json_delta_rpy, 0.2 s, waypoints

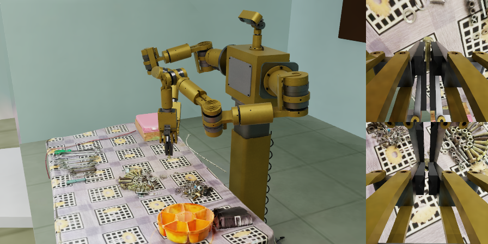R 403 25 106, 26 58 -77, 91 -42 -1, 5. L 416 54 93, -8 -16 -98, 90 -43 0, 9. Camera 932 1680 867, -32 -88 -34, -94 34 0

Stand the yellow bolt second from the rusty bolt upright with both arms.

{"right": {"position": {"x": -1.5, "y": -4.2, "z": 10.7}, "rotation": {"roll": -8.9, "pitch": 4.1, "yaw": -0.3}, "grip": 0.00}, "left": {"position": {"x": -3.7, "y": -7.9, "z": 0.4}, "rotation": {"roll": -9.0, "pitch": 4.3, "yaw": 0.0}, "grip": 0.00}}
